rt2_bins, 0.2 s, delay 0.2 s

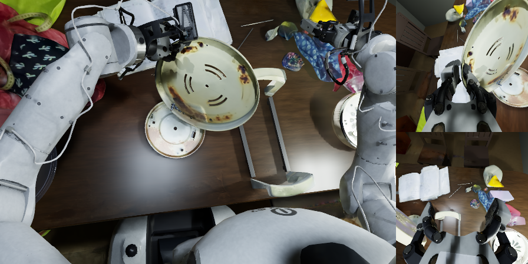R 560 -253 323, 82 10 -56, 14 -99 2, 120. L 531 80 246, 41 -79 -45, -89 -26 -37, 4. Camera 158 205 858, 22 -22 -95, -6 -97 22

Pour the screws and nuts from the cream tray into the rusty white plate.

0 128 128 128 128 128 128 0 112 139 133 117 110 131 255
